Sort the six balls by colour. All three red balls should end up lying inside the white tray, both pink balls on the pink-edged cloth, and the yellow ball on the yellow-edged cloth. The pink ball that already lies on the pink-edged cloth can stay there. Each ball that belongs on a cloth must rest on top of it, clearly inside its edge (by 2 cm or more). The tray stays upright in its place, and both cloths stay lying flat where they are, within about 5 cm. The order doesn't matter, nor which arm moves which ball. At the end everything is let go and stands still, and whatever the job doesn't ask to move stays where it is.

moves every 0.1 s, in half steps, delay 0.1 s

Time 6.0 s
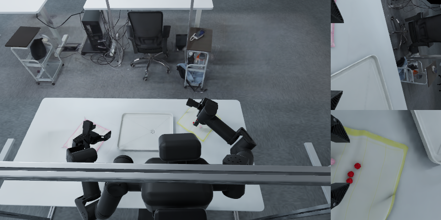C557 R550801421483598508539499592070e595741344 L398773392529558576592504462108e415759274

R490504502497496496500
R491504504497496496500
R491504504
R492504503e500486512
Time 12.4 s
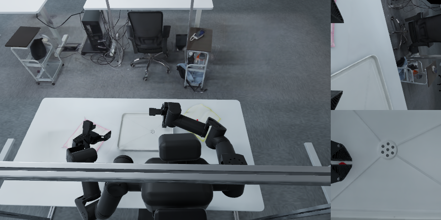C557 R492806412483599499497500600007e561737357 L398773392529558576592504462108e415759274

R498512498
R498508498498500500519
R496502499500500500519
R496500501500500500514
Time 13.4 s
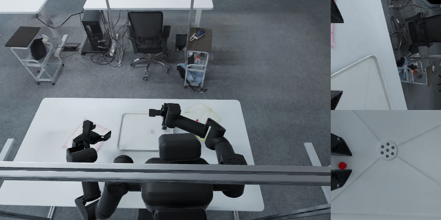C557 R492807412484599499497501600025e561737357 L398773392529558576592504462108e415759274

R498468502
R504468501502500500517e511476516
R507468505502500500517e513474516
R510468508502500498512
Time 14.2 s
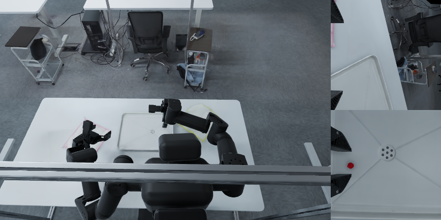C557 R492795412484599499497500600040e563731360 L398773392529558576592504462108e415759274

R502498502
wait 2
R504500501e506500499
R512504508502496500500e512500500
R523506516504490497500e520498500
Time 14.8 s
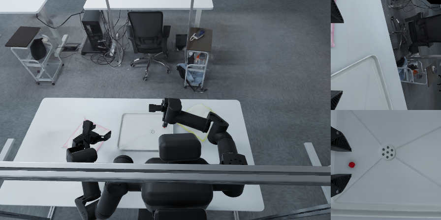C557 R493795413484599499496500600040e564730361 L398773392529558576592504462108e415759274

R535510526505486495500e527496501
R545512533507484495500e533494500
R557514536507482493500e541492501
R566516537507478493500e543490500
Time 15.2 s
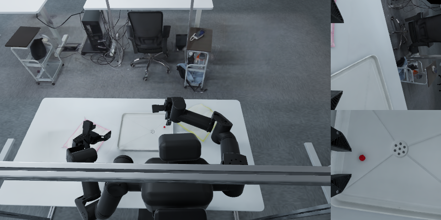C557 R501797419487599502483496598040e570729361 L398773392529558576592504462108e415759274

R572516536506476491500e548490497
R579516534506474491500e548488497
R583516530504472491500e552486495
R588516525503474491500e552486493
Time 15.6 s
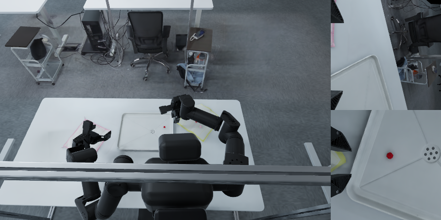C557 R515800425492600504462494592040e580727360 L398773392529558576592504462108e415759274

R589514519503474491500e551484491
R590512512503472491500e551484489
R591512506501474492500e549484489
R586510503499476492500e545484488
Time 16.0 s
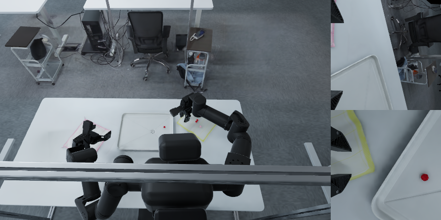C557 R531803427497600503443495582040e590724358 L398773392529558576592504462108e415759274

R581508498497478494500e540484487
R574506493497482496500e538486487
R566504492499486496500e534488488
R553502490499488496500e526490489
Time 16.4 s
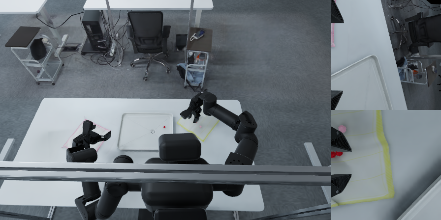C557 R546805426500600501432499573040e597721356 L398773392529558576592504462108e415759274

R539502493498490498500e517492493
R524502498500494498500e509496496
R513500502e504498499
hold
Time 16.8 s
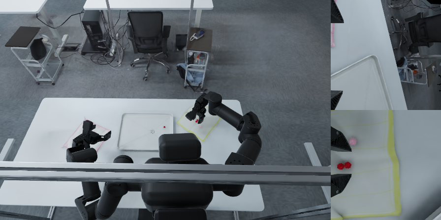C557 R551805425501600500429500570040e600720354 L398773392529558576592504462108e415759274

hold
hold
hold
R500512500500500500485
R500524502500500500485
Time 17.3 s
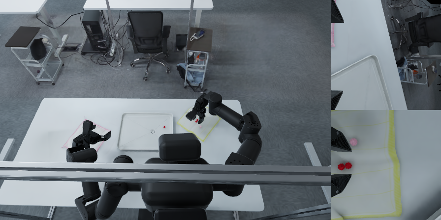C557 R551805425501600501429500570037e600720354 L398773392529558576592504462108e415759274

R502532500498500500489
R502524498
R502518498
R498518500
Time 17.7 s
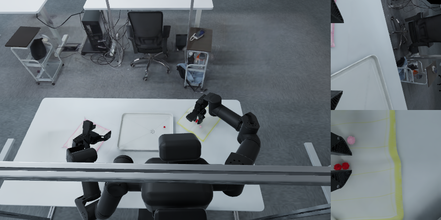C557 R551810425501600501429500570027e599722355 L398773392529558576592504462108e415759274

R498514498500500500481
R500506498500500500481
R500502498500500500487
hold
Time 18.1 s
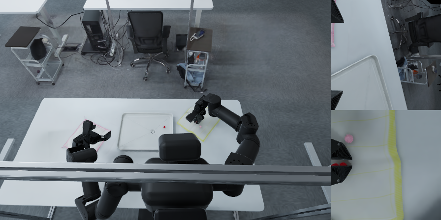C557 R551811425501600501428500570008e598722355 L398773392529558576592504462108e415759274

hold
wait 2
R500492500
R500484500
R498474500
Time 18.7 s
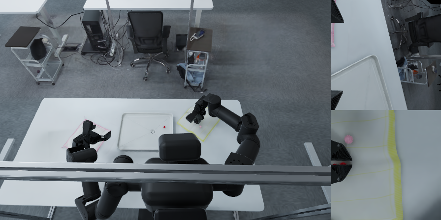C557 R551811425501600500428500570007e599722355 L398773392529558576592504462108e415759274

R496468501
R496468503
R496468503
R496466501
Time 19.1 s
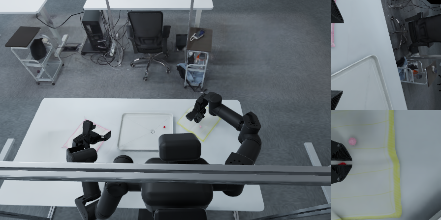C557 R551805425501600500429500570007e600720354 L398773392529558576592504462108e415759274

R496466501
R498474502
R498486502
R498496500
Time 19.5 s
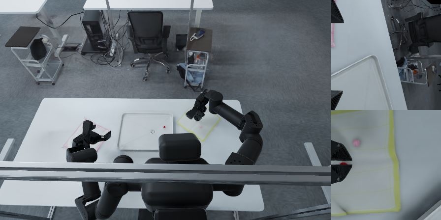C557 R550800425501600501428500570007e601719354 L398773392529558576592504462108e415759274

hold
hold
R486498499e492502503
R450500491500500498500e476506512
R401502479e453514521
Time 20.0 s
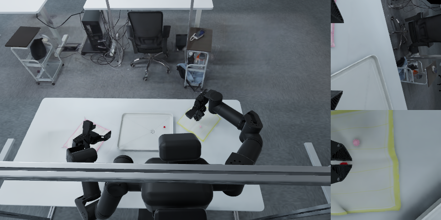C557 R547800425502600501430501571007e598719356 L398773392529558576592504462108e415759274

R359502462499496496500e434520526
R338496446e419522527
R324490428500498502500e415522524
R335484418e418520517
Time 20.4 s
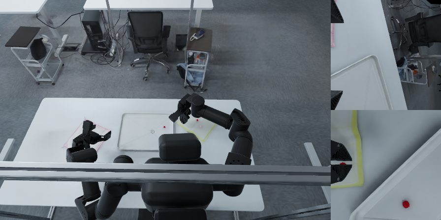C557 R517799415503600501430501572007e585723360 L398773392529558576592504462108e415759274

R357482416498498502500e423516512
R389482427499498504500e438512507
R433488453e462508503
R472496479e484504501
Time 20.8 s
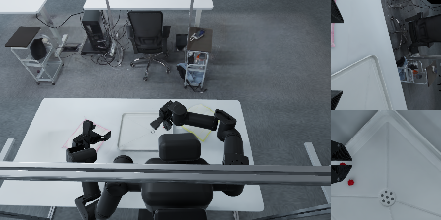C557 R495795402501600501430500571007e573725362 L398773392529558576592504462108e415759274

R493500495
hold
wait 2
R495512497
R493524495
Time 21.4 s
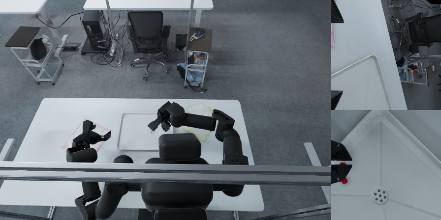C557 R494796401501600501430500571007e571726362 L398773392529558576592504462108e415759274

R493530495
R493530495e490496502
R491530497e491494504
R494522501
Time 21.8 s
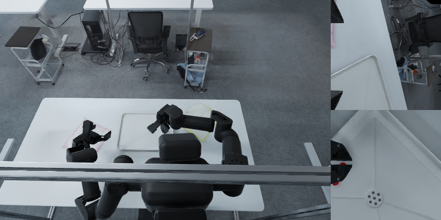C557 R492802400501600500430500571007e570727362 L398773392529558576592504462108e415759274

R496524499
R496528499
R498520498
R498514498
